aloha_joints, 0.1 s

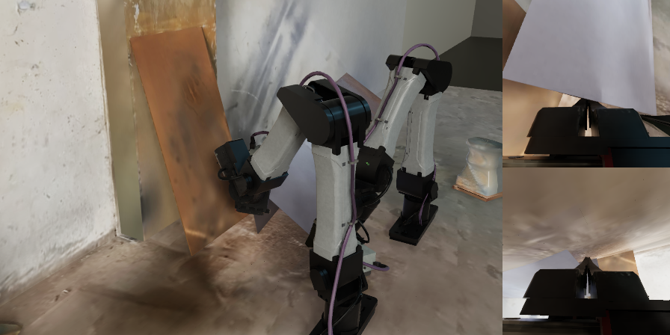R joints 77 94 41 -27 26 -85, 163 12 22, 47 6 -88, 29 93 22, 0. L joints -21 94 39 15 43 32, 312 1 70, 29 -84 -47, -95 -30 -4, 0. Camera -260 922 631, 50 -78 -39, -84 -54 -1
[-0.371, 1.644, 0.689, 0.259, 0.745, 0.562, 0.00, 1.350, 1.646, 0.723, -0.466, 0.461, -1.483, 0.00]

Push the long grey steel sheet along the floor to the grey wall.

[-0.414, 1.650, 0.715, 0.358, 0.785, 0.546, 0.00, 1.323, 1.633, 0.687, -0.552, 0.478, -1.443, 0.00]
